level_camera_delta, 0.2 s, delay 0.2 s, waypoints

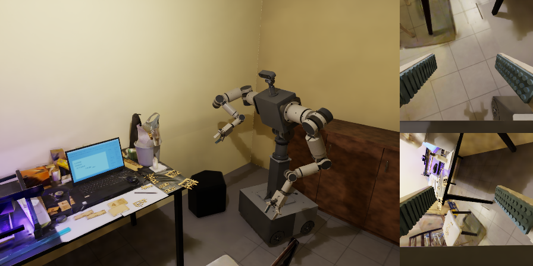R 122 788 1979, -74 49 -45, 17 80 58, 76. L 473 1149 1487, -48 85 -21, -38 2 93, 75. Base. Camera 911, 0 34 94, 100 0 0

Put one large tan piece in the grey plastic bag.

R508498493495504496500 L500500500 B500500500
